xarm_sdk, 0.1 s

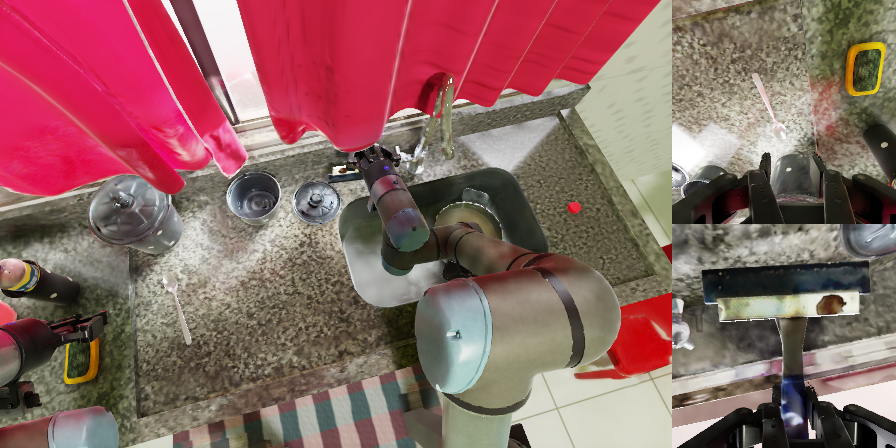R 777 -215 151, 94 1 -34, 6 98 17, 25. L 481 389 251, 37 -14 -92, 19 98 -7, 42. Camera 289 -16 919, 36 -9 -93, -25 -97 0
right.set_servo_cartesian([777.1, -214.8, 150.6, 153.4, 67.5, 151.9])
right.set_gripper_position(241)
left.set_servo_cartesian([481.3, 388.8, 250.8, -175.8, 22.7, 170.5])
left.set_gripper_position(404)

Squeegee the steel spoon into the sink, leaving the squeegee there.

right.set_servo_cartesian([774.3, -215.4, 152.6, 152.5, 67.4, 151.1])
right.set_gripper_position(2)
left.set_servo_cartesian([481.2, 388.8, 251.0, -175.8, 22.8, 170.5])
left.set_gripper_position(410)
